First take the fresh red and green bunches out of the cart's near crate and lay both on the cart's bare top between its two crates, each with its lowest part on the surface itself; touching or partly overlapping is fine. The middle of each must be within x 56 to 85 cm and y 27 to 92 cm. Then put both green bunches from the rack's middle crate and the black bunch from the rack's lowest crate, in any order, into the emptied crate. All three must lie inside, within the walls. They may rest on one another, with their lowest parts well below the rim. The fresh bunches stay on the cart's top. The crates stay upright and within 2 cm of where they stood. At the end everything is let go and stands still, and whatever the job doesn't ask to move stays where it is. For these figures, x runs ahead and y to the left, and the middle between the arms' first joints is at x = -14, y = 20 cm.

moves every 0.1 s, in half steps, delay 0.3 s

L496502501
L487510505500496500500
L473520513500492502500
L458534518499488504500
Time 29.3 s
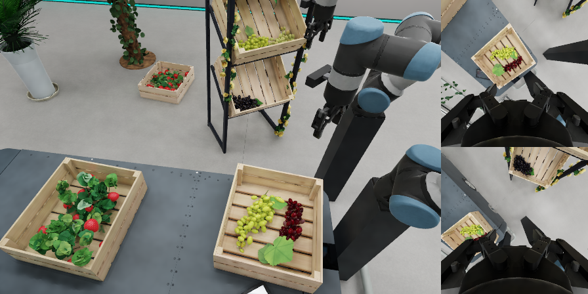C548 R595640512500600499575500566085 L575642390501600497576501565085

L442548523499484504500
L432562525501480504500
L423574527501476504500
L417588526501474506500
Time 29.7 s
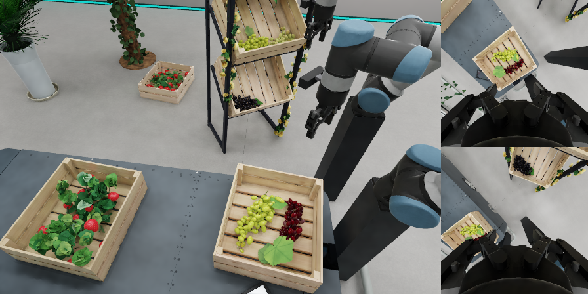C548 R595640513500600499575500566085 L569645392499600498573502569085

L413600525499472506500
L412612521500470508500
L415622517500466508500
L418632512502464509500
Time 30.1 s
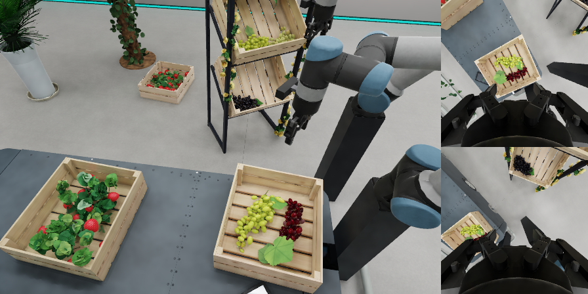C548 R595640513500600499575500566085 L554658397496600498562504579085

L423640505500464508500
L431646498502464509500
L440650492502462509500
L452650486504460509500
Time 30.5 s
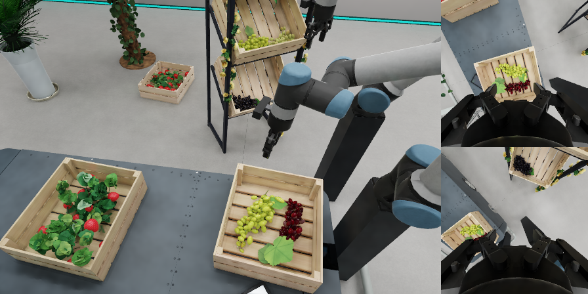C548 R595640513500600499575500566085 L538679401490599498544506590085

L462652478504460509500
L473650472504462509500
L485644466504464509500
L496636462504464509500
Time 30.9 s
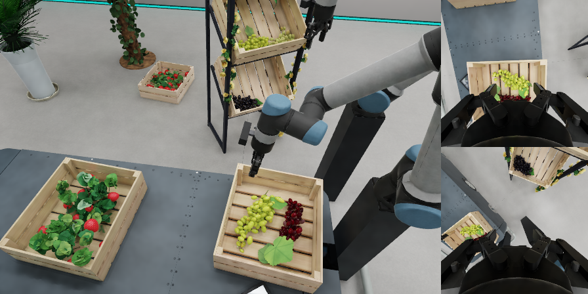C548 R595640513500600499575500566085 L527705400484599498521506598085

L507628458505464507500
L513620458505466507500
L521610457505470507500
L525596460503472507500
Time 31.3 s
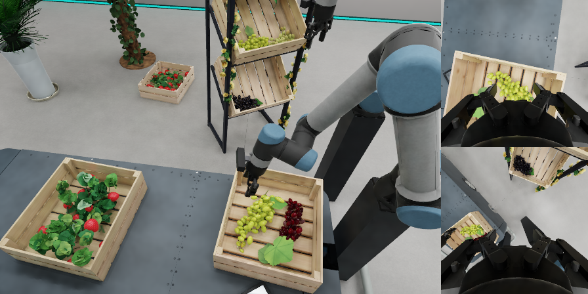C548 R595640513500600499575500566085 L523729395477597497498503600085

L528584461503474505500
L528572463503476505500
L528562465503480505500
L524548472504484503500
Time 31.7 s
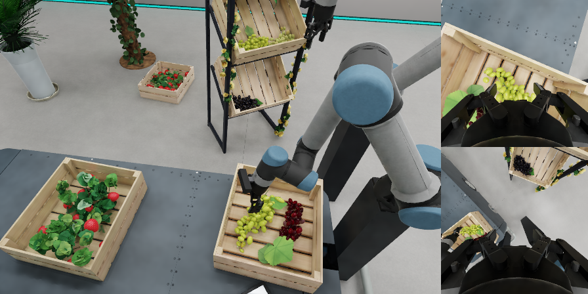C548 R595640513500600499575500566085 L525747389473596495480499598085

L521536478502490500500
L515522485500494500500
L512512490
L509506496
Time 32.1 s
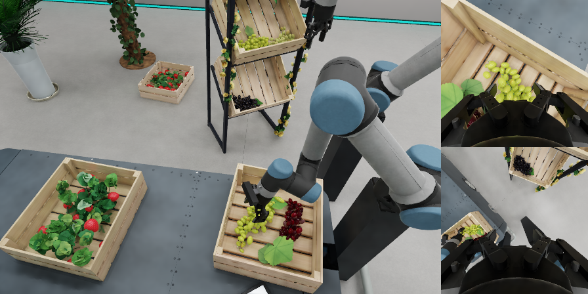C548 R595640513500600499575500566085 L528757384470595494469496595085

L509504496
L507504497
L505502497
hold
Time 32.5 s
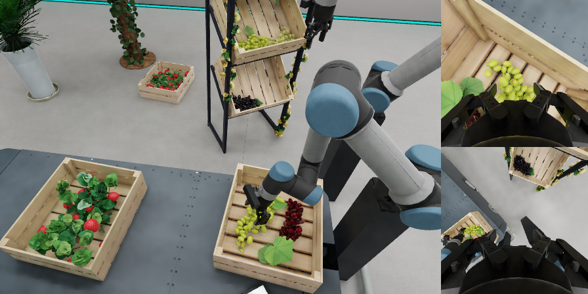C548 R595640513500600499575500566085 L529759383470595494467495594085

hold
hold
hold
L498512498
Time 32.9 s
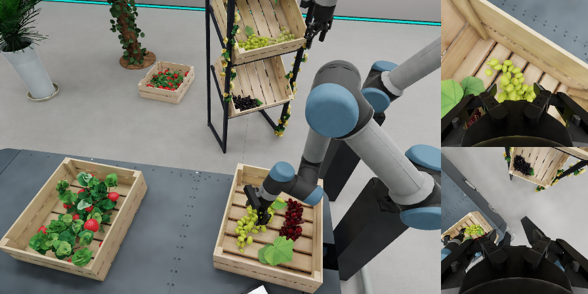C548 R595640513500600499575500566085 L530759383471595494467496594085

L497524495500498500500
L493532494
L493530494502496500500
L491528494
L493524494
L492518498
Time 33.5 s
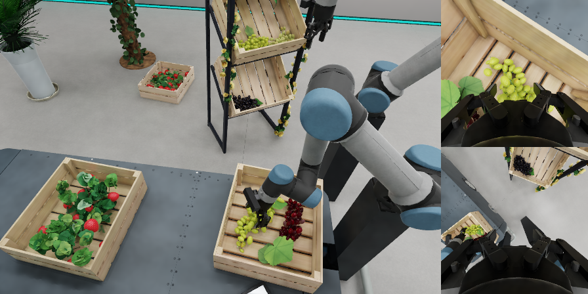C548 R595640513500600499575500566085 L530763382471595493466496594085

L492516500
L492516500
L492516500
L492514500
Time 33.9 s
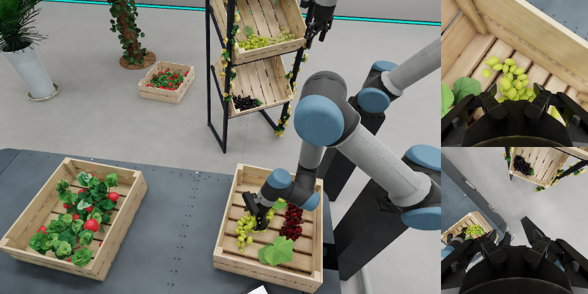C548 R595640513500600499575500566085 L529768381471595494465496593085

L492512500
L492512500
L494510501
L494510501
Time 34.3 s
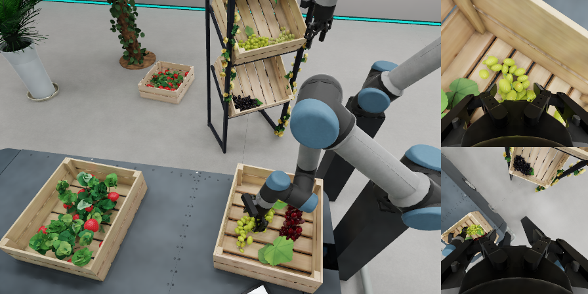C548 R595640513500600499575500566085 L529770381471595494465496593085

L494508501
L494508501
L493506503
L494506501
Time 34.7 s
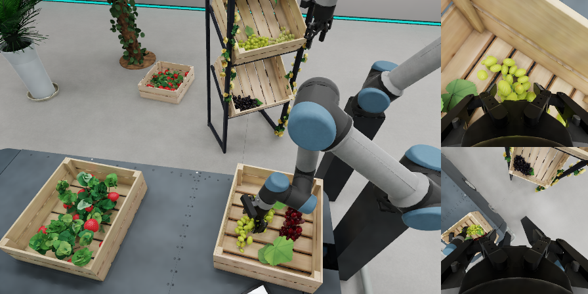C548 R595640513500600499575500566085 L528772380471595493465496593085

L493504503
L494506501
L493504503
L496506501
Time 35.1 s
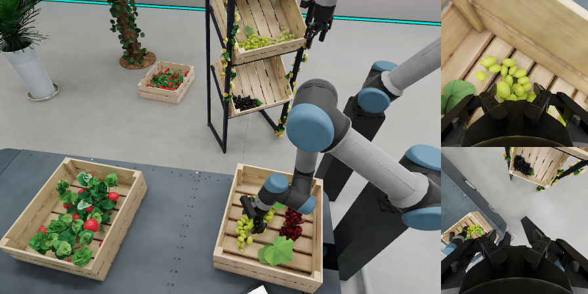C548 R595640513500600499575500566085 L528774380471595494465496593085

L496504501
L496506501
L493504503
L493504503
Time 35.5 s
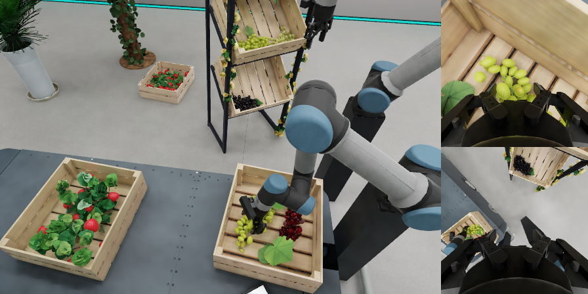C548 R595640513500600499575500566085 L527775380471595494465496593085

L496504501
L496506501
L496504501
L496502501
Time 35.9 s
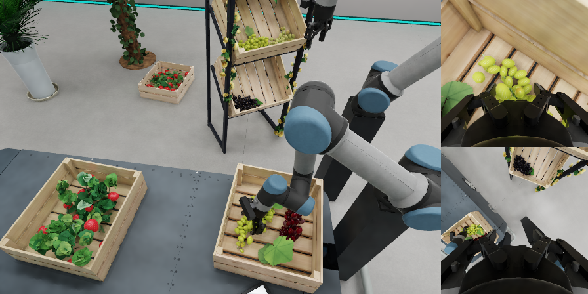C548 R595640513500600499575500566085 L527776380471595494465496593085

hold
hold
hold
hold
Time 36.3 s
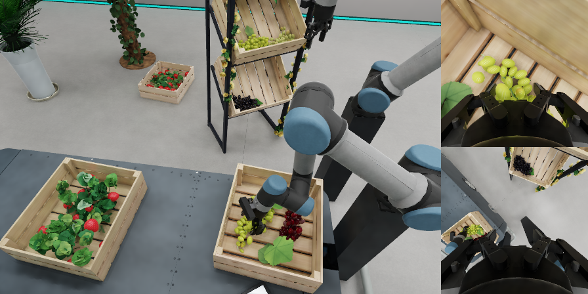C548 R595640513500600499575500566085 L526776380471595494465495593085

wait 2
L500500502500500500460
L500500500500500500460
L500500500500500500460
L500500500500500500460
L500500500500500500460
L502500500500500500460
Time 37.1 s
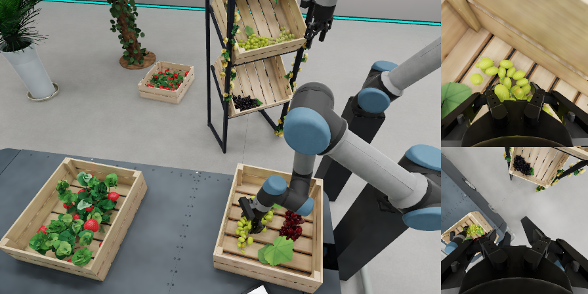C548 R595640513500600499575500566085 L526776380470595494465495593066

L502500500500500500460
L502502500500500500460
L500502500
hold
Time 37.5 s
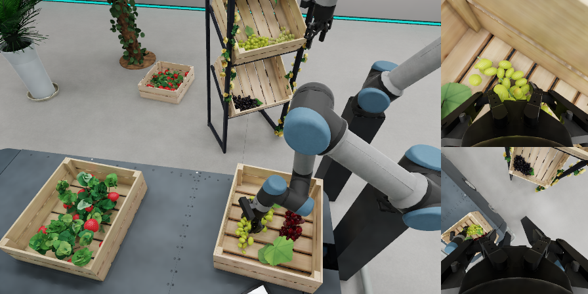C548 R595640513500600499575500566085 L526776380470595494465495593062

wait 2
L502488500
L502476500
L502466500
L498464500
L498462500
L498462502500500500460
L498460502500500500460
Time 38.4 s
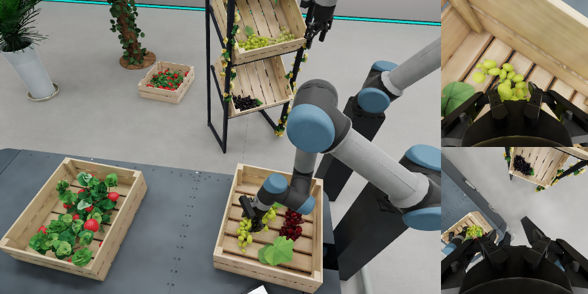C548 R595640512500600499575500566085 L526773380471595494465495593062

L498462502500500500467
L498474502500500502482
L500488502
L500494502
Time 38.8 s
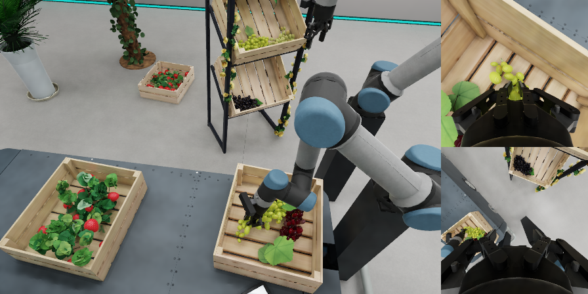C548 R595640512500600499575500566085 L526767380471596494465495593012

L500496500
L500496500
L498496500
L498496500
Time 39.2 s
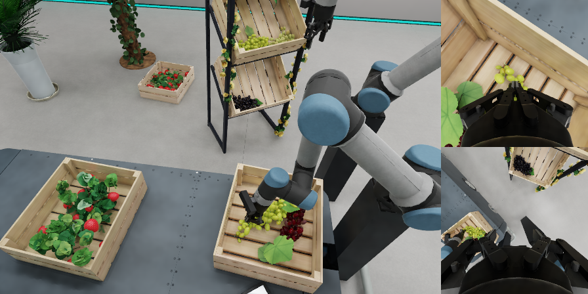C548 R595640512500600499575500566085 L526765380471595494465495594001

hold
L500496500500500500540
L500496500500500500540
L500496500500500500540
L500498500500500500540
L502498500500500500540
L502498500500500500540
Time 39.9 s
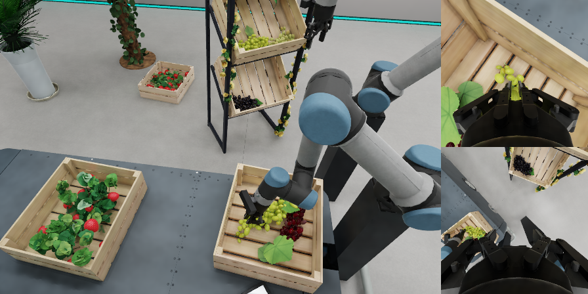C548 R595640512500600499575500566085 L526764380471595494465495593016

L500498500500500500530
L500498502500500500517
hold
hold
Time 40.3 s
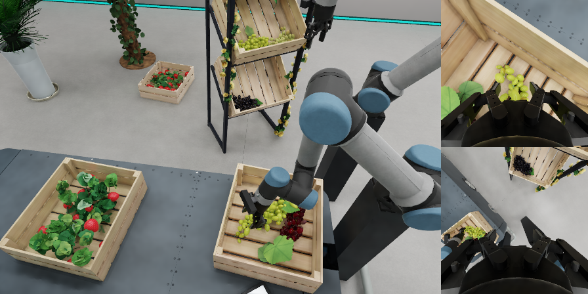C548 R595640512500600499575500566085 L527764380471595494465495594074

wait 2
L502500502498502498500
L506500511494512491500
L512498521485526483500
L518496532479538475500
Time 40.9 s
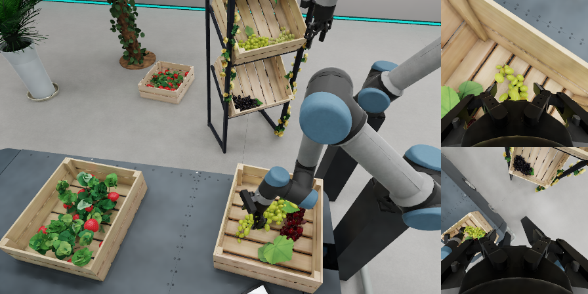C548 R595640512500600499575500566085 L527764380471595494465495594085

L523492535475544472500
L525486536475546470500
L526482532477544471500
L523482525483538476500
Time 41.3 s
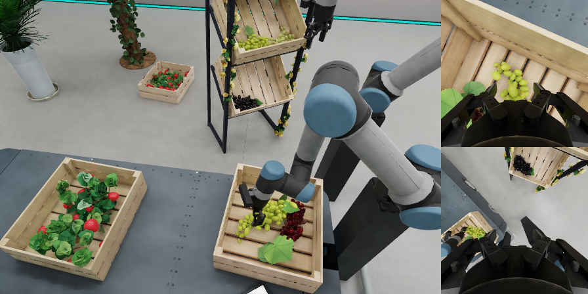C548 R595640512500600499575500566085 L529764384480597488481508598085

L515488517489526483500
L504494509495512493500
L499498504
hold
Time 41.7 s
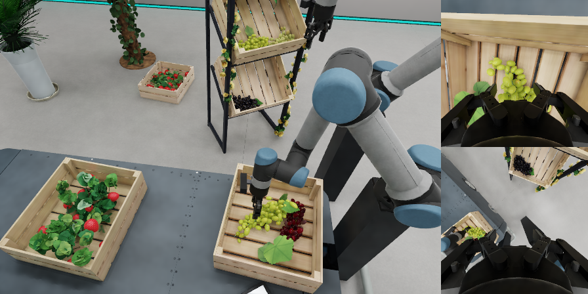C548 R595640512500600499575500566085 L534761389493598479508522597085

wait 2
L498512500502500502500
L499524496503500505500
L502534492503500505500
L504534491504500503500
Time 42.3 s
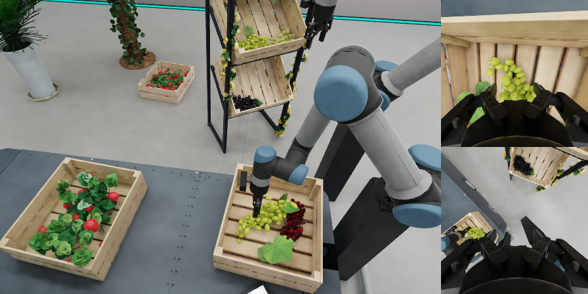C548 R595640512500600499575500566085 L534760390494597478512523597085

L504532491504500503500
L504530489
L504526491502500502500
L506526491
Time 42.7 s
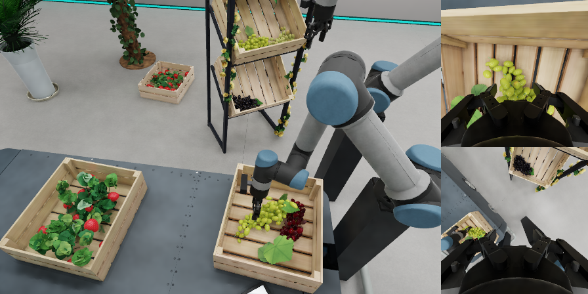C548 R595640512500600499575500566085 L534765389491598480511521597085

L503524495
L504524493
L501520494
L501520494
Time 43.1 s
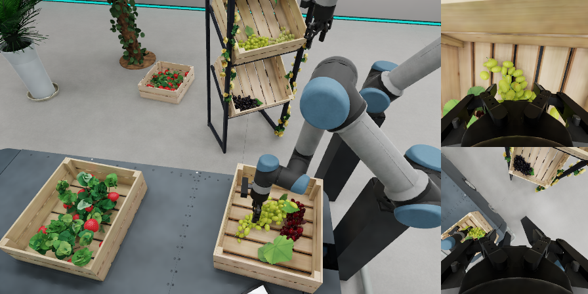C548 R595640512500600499575500566085 L534769388489598481511520597085

L501518494
L501516494
L501514494
L501514496
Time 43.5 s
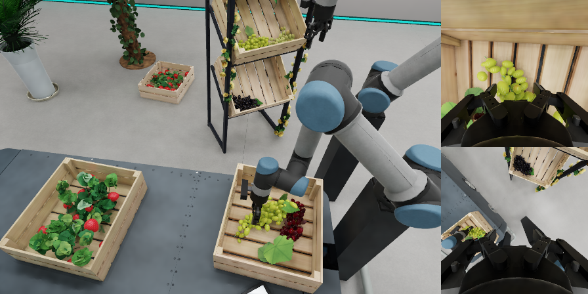C548 R595640512500600499575500566085 L534771388489598481511520597085

L501514496
L501514496
L501512496
L503512496
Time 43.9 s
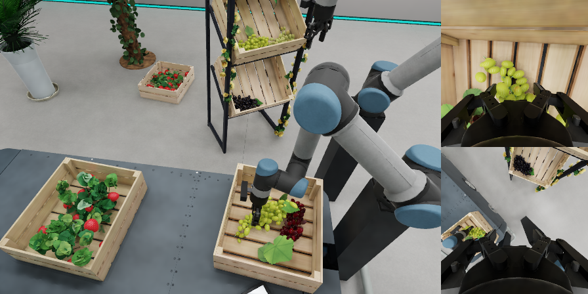C548 R595640512500600499575500566085 L534773387489598481511520597085

L503510496
L503512496
L501510496
L501512496
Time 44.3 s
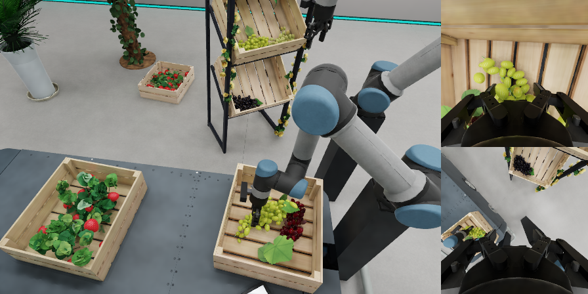C548 R595640512500600499575500566085 L534775387489598481511520597085

L501510496
L503512496
L503510496
L501512496
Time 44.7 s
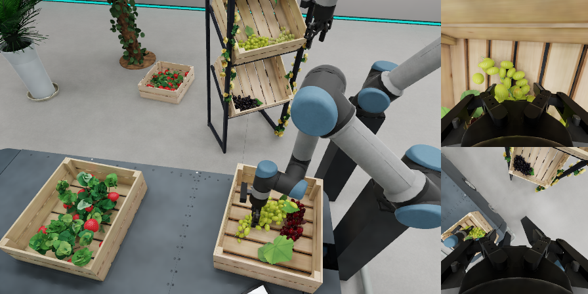C548 R595640512500600499575500566085 L533776387489598481511520597085

L501510496
L501510496
L503506496
L503506496
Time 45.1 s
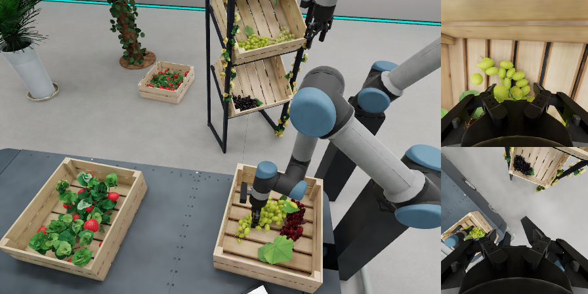C548 R595640512500600499575500566085 L533777387489598481511520597085

L503506496
L503506496
L502504498
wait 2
L502502500500500498460
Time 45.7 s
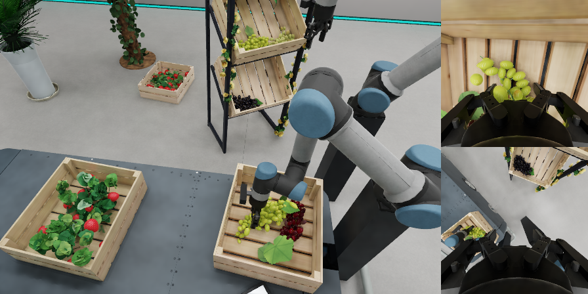C548 R595640512500600499575500566085 L533777386489598481511520597085

L502500500500500500460
L502500500500500500460
L500498500500500500460
L502498498500500500460
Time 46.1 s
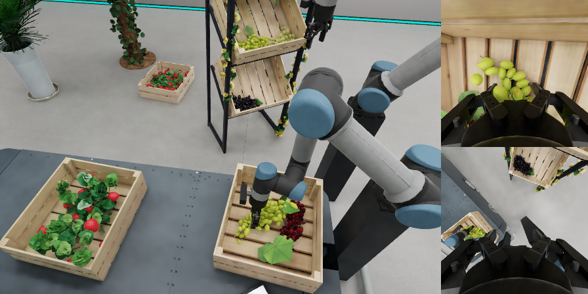C548 R595640512500600499575500566085 L533778386490598481511520597074

L502498500500500500460
L502496500500500500460
hold
hold
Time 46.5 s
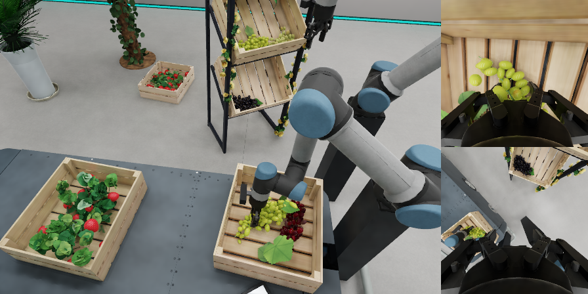C548 R595640512500600499575500566085 L534777386490598481511520597063

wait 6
L496488501
L491478502
L489468504500500498490
L489468502
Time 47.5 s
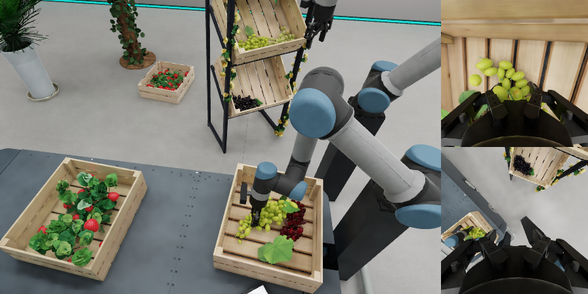C548 R595640512500600499575500566085 L534777386490598481511520597062

L489466502
L487468501500498498490
L487468503
L487470501
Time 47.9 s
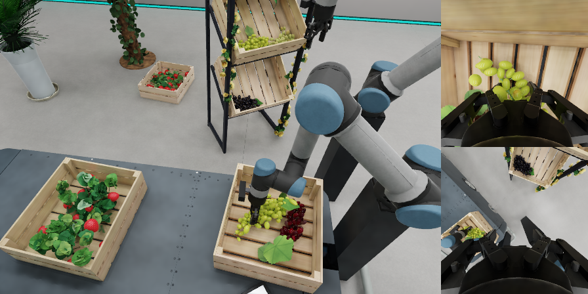C548 R595640512500600499575500566085 L532772387491598481511520597062

L491480502
L494492501
hold
hold
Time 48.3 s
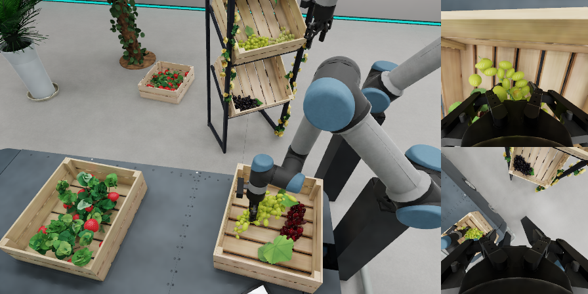C548 R595640512500600499575500566085 L531767388492598481511519597062

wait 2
L494488501502496500490
L483454503506486499490
L469402504512470500490
L459352502518456502490
L462314496522446504490
